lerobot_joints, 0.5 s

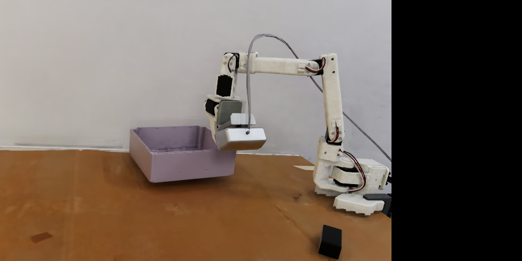R joints 31 18 -12 86 41, 198 -112 60, -2 4 -100, -99 -13 2, 2. Camera 445 503 274, -30 -91 -28, -95 27 14
{"j1.pos": 30.6, "j2.pos": 17.7, "j3.pos": -12.0, "j4.pos": 86.1, "j5.pos": 40.8, "grip.pos": 2}

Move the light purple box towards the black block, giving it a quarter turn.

{"j1.pos": 18.9, "j2.pos": 16.8, "j3.pos": -10.1, "j4.pos": 84.7, "j5.pos": 51.7, "grip.pos": 0}
